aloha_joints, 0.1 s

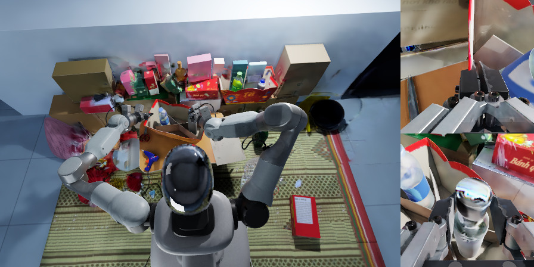R joints -111 -68 67 114 136 13 27, 584 8 555, 73 38 -57, 46 -89 -1, 32. L joints -15 -31 62 -75 -98 26 8, 675 272 407, 60 -44 -67, -33 -90 29, 3. Camera -105 -35 1599, 46 0 -89, -5 -100 -2
[-0.256, -0.547, 1.083, -1.318, -1.702, 0.460, 0.143, 0.03, -1.935, -1.180, 1.168, 1.987, 2.369, 0.234, 0.467, 0.35]

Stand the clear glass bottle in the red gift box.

[-0.256, -0.547, 1.083, -1.318, -1.702, 0.460, 0.143, 0.00, -1.955, -1.189, 1.157, 1.979, 2.353, 0.249, 0.468, 0.00]
